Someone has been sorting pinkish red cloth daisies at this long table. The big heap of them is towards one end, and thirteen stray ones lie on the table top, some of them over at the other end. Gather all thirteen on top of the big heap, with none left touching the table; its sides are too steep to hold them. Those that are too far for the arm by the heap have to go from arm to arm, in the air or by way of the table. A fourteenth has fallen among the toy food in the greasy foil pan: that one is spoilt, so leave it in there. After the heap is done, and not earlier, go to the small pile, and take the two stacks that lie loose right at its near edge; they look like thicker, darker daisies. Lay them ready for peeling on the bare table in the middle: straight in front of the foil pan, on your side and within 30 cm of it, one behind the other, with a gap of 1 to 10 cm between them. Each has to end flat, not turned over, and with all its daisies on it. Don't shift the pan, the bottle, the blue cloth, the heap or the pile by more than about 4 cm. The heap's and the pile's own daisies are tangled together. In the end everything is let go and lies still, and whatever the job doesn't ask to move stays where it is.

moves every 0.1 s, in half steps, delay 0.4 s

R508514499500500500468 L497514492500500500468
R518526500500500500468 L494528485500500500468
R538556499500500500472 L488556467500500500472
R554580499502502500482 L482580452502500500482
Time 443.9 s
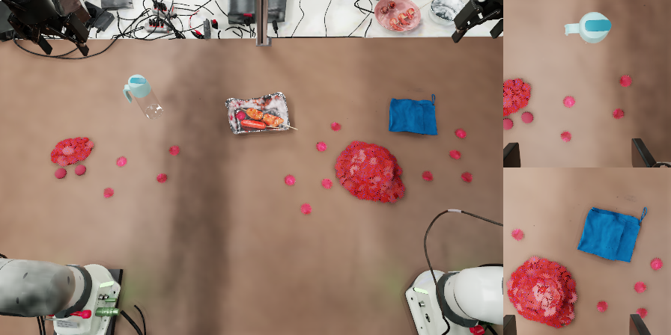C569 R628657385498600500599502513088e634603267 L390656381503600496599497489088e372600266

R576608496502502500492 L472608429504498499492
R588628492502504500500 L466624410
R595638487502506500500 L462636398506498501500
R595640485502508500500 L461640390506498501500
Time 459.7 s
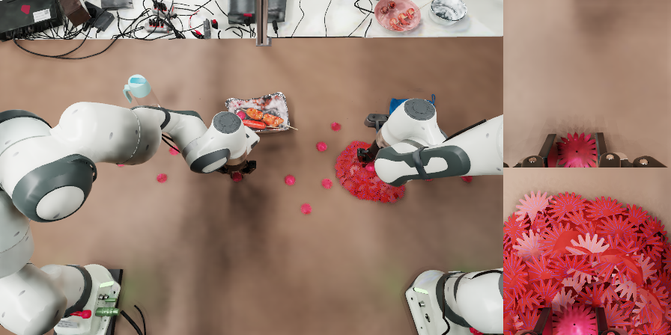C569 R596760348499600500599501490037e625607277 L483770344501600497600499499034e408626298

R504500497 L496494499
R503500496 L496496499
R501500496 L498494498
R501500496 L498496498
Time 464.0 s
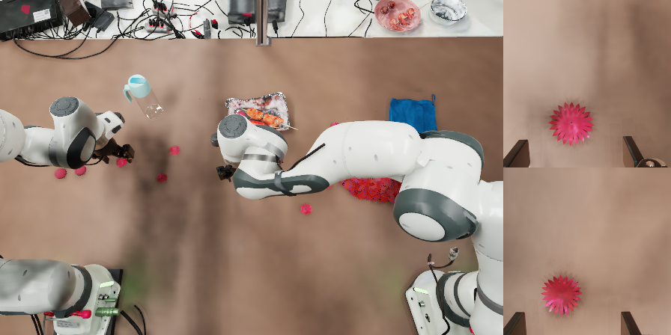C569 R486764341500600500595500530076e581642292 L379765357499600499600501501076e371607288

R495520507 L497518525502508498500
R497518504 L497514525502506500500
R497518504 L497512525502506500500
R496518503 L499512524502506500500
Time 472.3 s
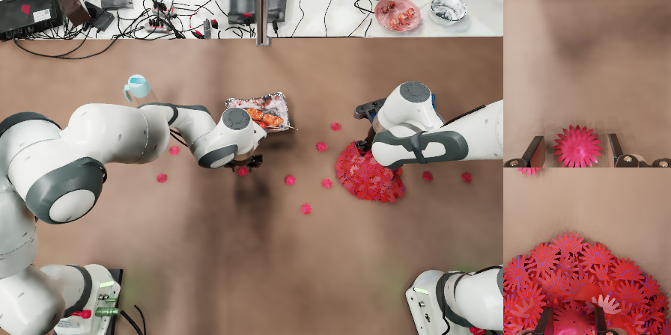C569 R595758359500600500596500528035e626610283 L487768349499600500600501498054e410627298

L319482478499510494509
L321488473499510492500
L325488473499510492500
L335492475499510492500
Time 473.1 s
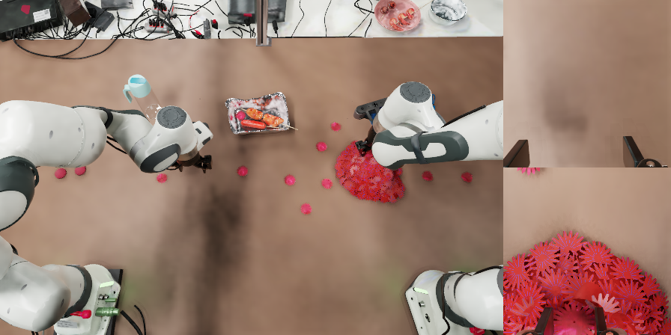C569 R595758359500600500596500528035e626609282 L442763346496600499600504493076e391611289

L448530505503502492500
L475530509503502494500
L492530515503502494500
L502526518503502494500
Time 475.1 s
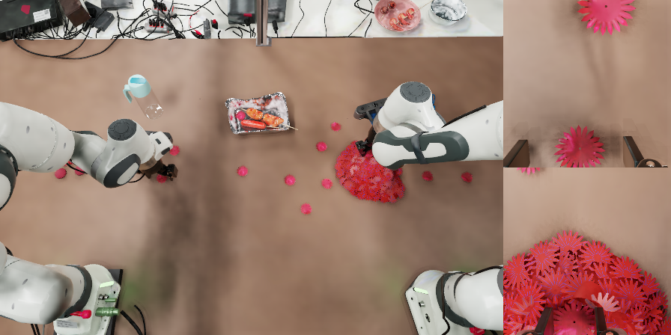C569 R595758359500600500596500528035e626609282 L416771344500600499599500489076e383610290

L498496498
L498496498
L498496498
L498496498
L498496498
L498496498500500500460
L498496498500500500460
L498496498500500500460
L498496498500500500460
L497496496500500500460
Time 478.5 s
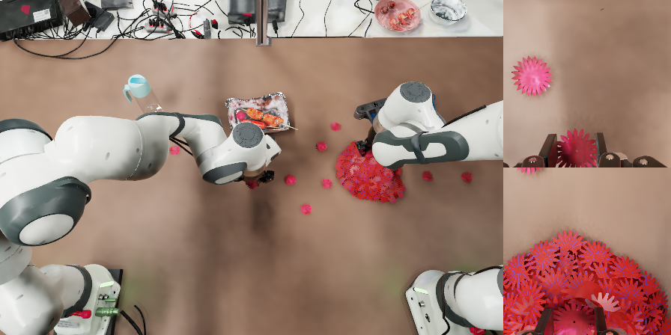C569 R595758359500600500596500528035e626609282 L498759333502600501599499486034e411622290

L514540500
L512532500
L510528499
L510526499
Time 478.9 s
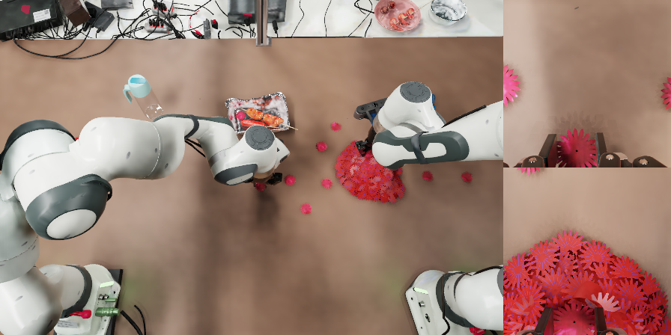C569 R595758359500600500596500528035e626609282 L503765333501600500599499487034e416627293

L508524499
L508524499
L508526497
L508524497
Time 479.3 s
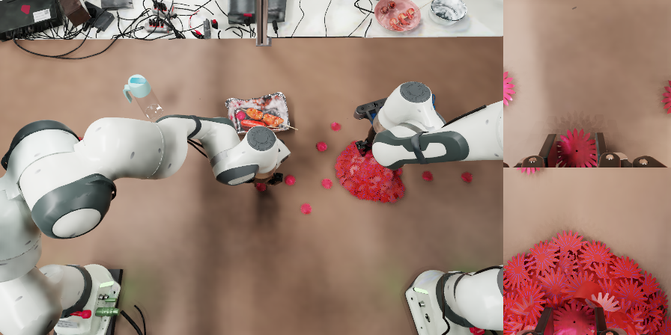C569 R595758359500600500596500528035e626609282 L504766334501600500599499487034e417629294

L506518497
L504508499
hold
L498494502
L496494501
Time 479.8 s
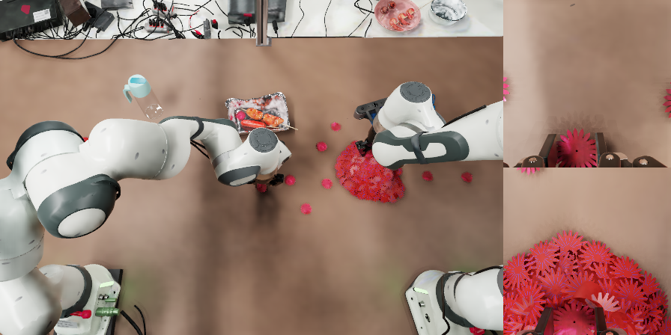C569 R595758359500600500596500528035e626609282 L505768333500600500599500488034e419630294

L496496499
L496496499
L496496499
L496496499
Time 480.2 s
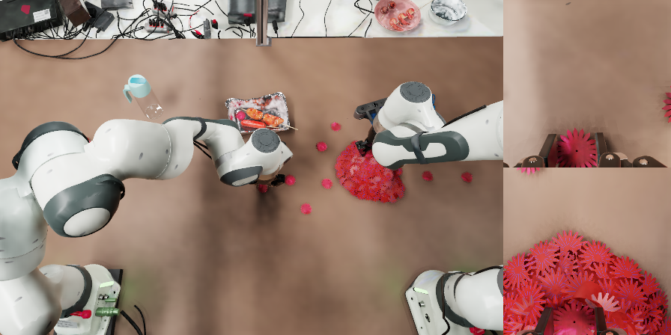C569 R595758359500600500596500528035e626609282 L505769334500600500599500489034e420632295

L496496499
L496496499
L496496499
L496496499500502500520
L496494499500502500520
L490482499500502500520
L486468502500500500513
L457456514500502500500
L429450528
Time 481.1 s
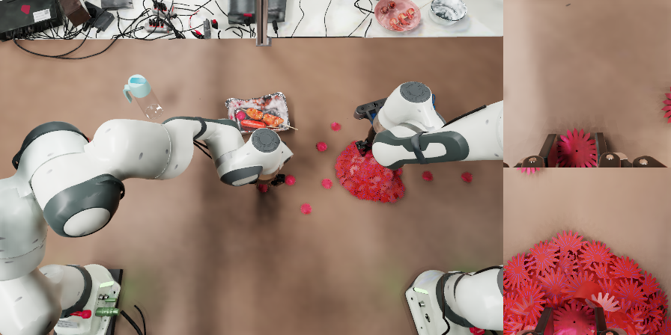C569 R595758359500600500596500528035e626609282 L505769334500600500599500489037e419632294

L394456540498508498523
L371466547496512499523
L359478549496514497519
L363488544495516495509
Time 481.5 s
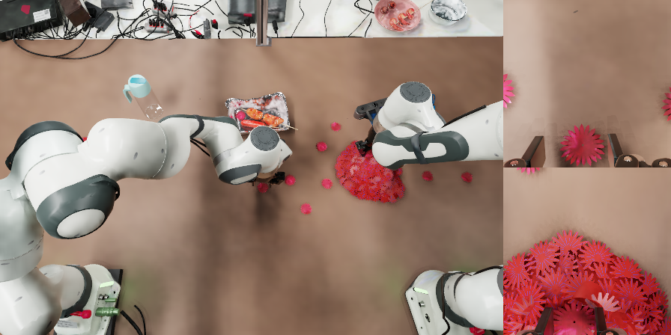C569 R595758359500600500596500528035e626609282 L503766335499600501599501489054e417629294

L370494541495518493500
L376496539497520490500
L380496538497520490500
L380496540496520488500
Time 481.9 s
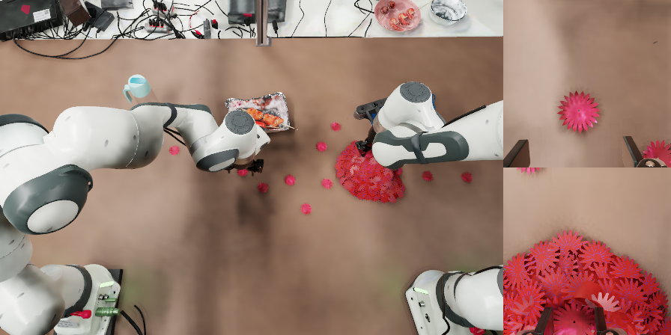C569 R595758359500600500596500528035e626609282 L484761345496600501599504486076e408622294

L381494544496520488500
L383494548498518488500
L384498550499518490500
L386504549501516490500
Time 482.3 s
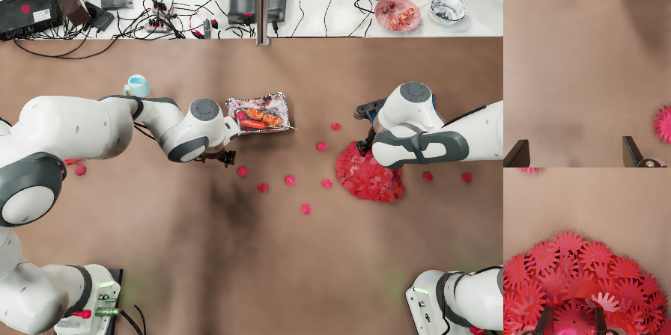C569 R595758359500600500596500528035e626609282 L462761353495600501597505477076e398617295

L401514545501514490500
L413524542501510490500
L442534532501508490500
L465540525501506490500
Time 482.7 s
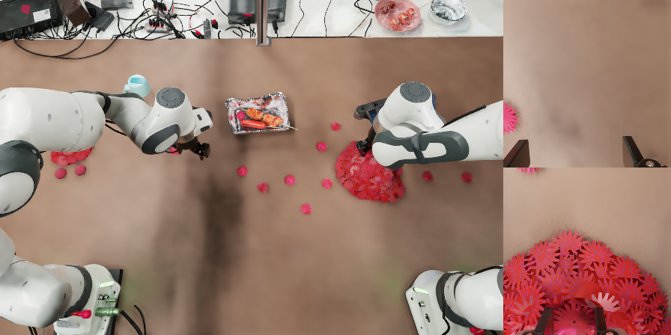C569 R595758359500600500596500528035e626609282 L441761361496600500595504470076e390615295

L490542519501504490500
L504544516501504492500
L512538515501504492500
L514532514501504492500
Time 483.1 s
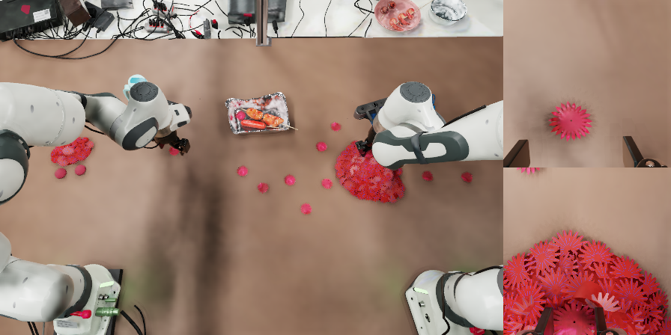C569 R595758359500600500596500528035e626609282 L425764367496600499594504466076e384614297

L516524516503504494500
L517518518503504494500
L515514520503504494500
L515512518503504494500
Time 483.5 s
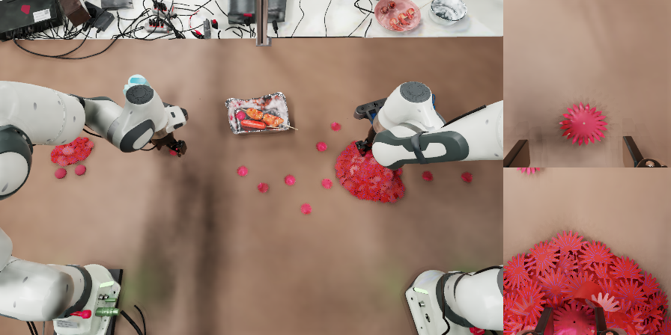C569 R595758359500600500596500528035e626609282 L423768366497600499594502466076e384616299

L515512518503504494500
L515512518503504494500
L512512517501504496500
L510510513
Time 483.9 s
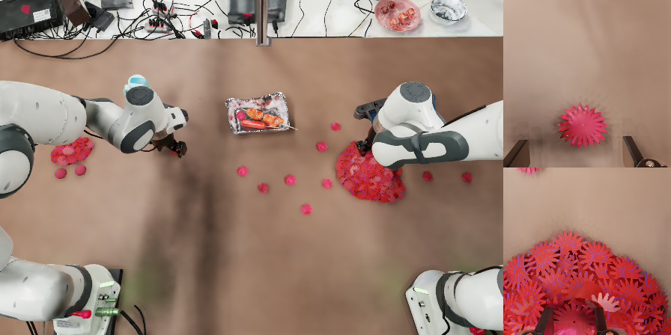C569 R595758359500600500596500528035e626609282 L423769366497600499594502466076e384617300

L507506509
L506504503
L504500499
hold
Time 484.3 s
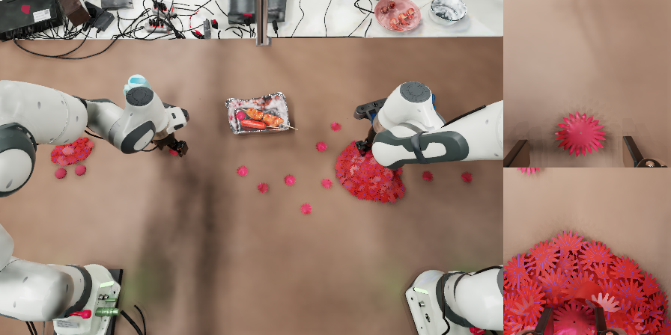C569 R595758359500600500596500528035e626609282 L424770368499600500593501464076e384617301

L502496498
L501496496
L499496496
L499496496
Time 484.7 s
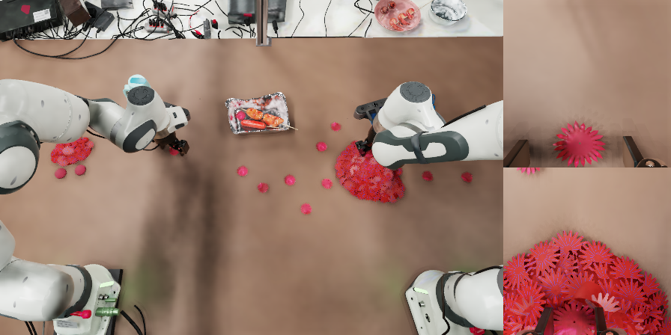C569 R595758359500600500596500528035e626609282 L425771369499600500593500464076e384618303

L498496498
L498496498
L498496498
L498496498
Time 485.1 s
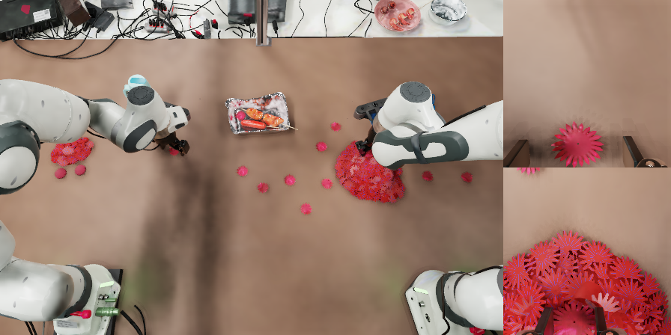C569 R595758359500600500596500528035e626609282 L425771369500600500593500464076e384618303

L498498498500500500460
L498498498500500500460
L498498498500500500460
L498498498500500500460
L498496498500500500460
L497500496500500500460
L501486492500500500464
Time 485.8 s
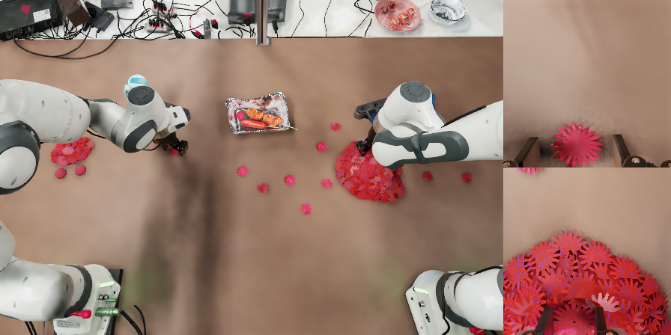C569 R595758359500600500596500528035e626609282 L425771369500600500593500464057e385618302

L505472489500500500464
L529452472500500500464
L552438455
L585442428
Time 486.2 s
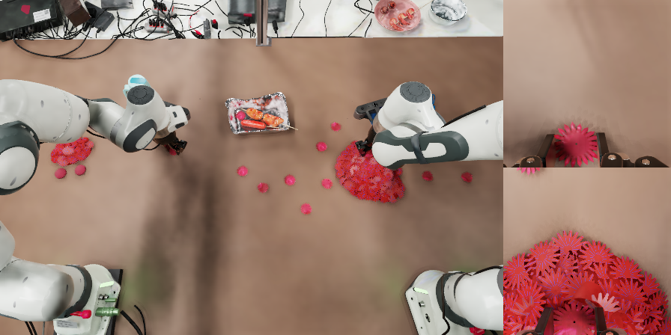C569 R595758359500600500596500528035e626609282 L425770369500600500593500464036e384618302

L607450409
L620468397
L621480393498494502490
L620490397498492502490
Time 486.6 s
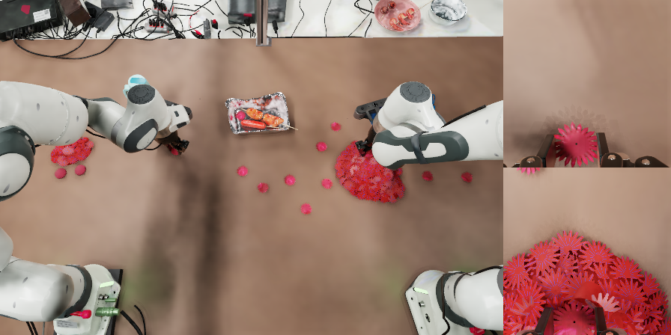C569 R595758359500600500596500528035e626609282 L429765367501600501593499463036e385616298

L616494402498492502490
L617494406499492504490
L617496408499494504490
L622496413501494504490
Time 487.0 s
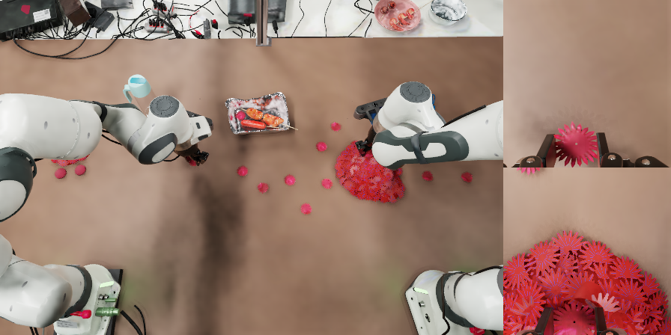C569 R595758359500600500596500528035e626609282 L451761351502600500592499461036e391612291

L626498417501494504490
L631504420501494504490
L633510422501494504490
L630520428501494504490
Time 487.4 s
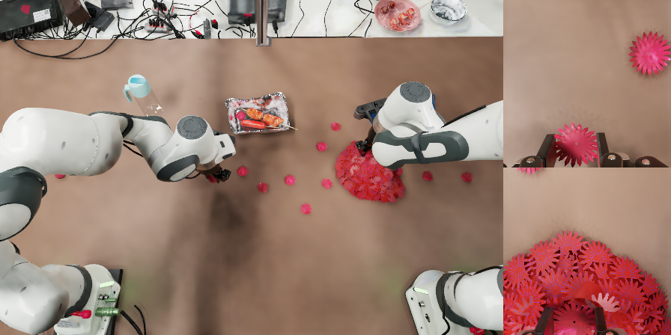C569 R595758359500600500596500528035e626609282 L466760336501600500592499462036e397612287

L624528433503494504490
L608538447503494504490
L591548460503494504490
L568554479503494504490
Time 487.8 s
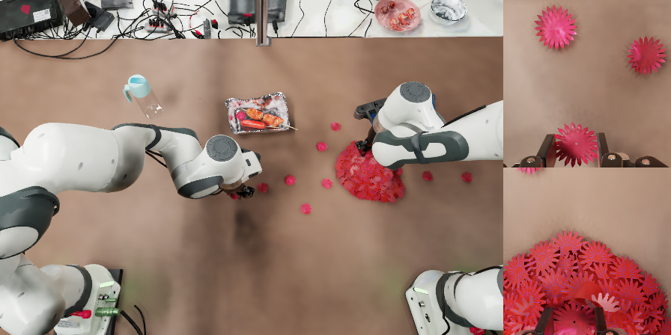C569 R595758359500600500596500528035e626609282 L484758321502600499592498462036e404614284

L550556493503494504490
L531552508503494504490
L522546515504494503490
L518536518504494503490
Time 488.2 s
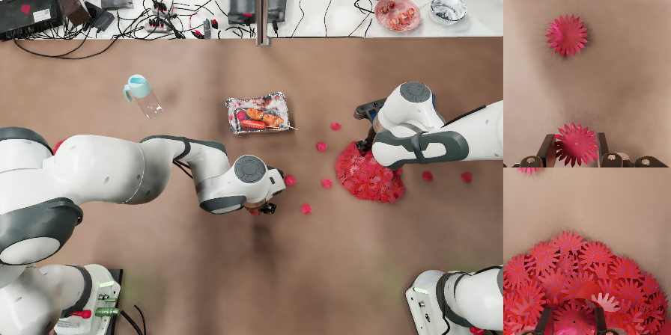C569 R595758359500600500596500528035e626609282 L499761310502600499592498462036e412618284

L517528518506494501490
L516520516506496501490
L516516514506496501490
L516514514506496501490
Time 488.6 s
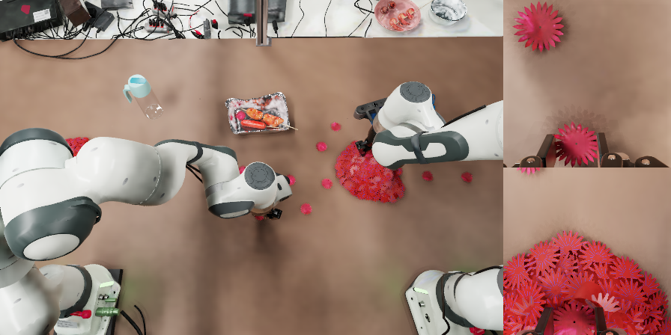C569 R595758359500600500596500528035e626609282 L502766308500600498593499462036e416623285

L514514514504496501490
L512514515504496501490
L510514513
L507512507
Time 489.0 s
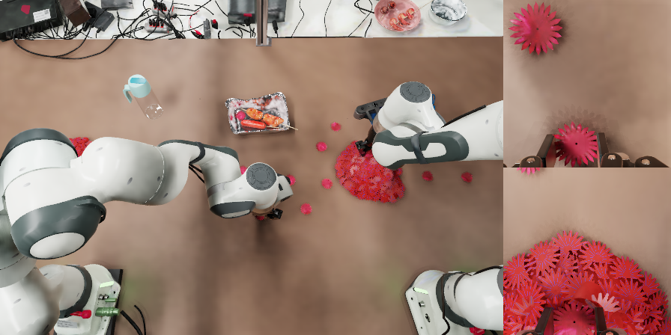C569 R595758359500600500596500528035e626609282 L503768308500600498593499462036e418624286

L503506504
hold
hold
L498496498
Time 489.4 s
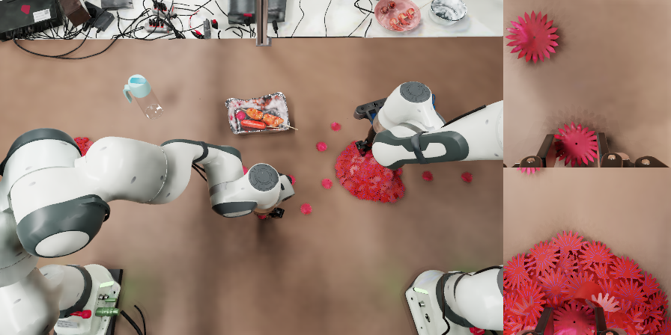C569 R595758359500600500596500528035e626609282 L504769309500600499593500463036e419625287

L496496499
L496496499
L498496498
L498496498
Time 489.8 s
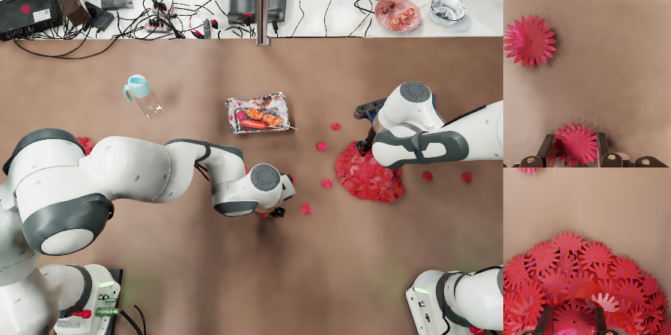C569 R595758359500600500596500528035e626609282 L505770310500600500593500464036e419626288

L498496498
L498496498
L498496498
L498494498500500500518
L498494498500500500518
L498478498500500500518
L496464499500500500511
L486434502
L476408505500496498500
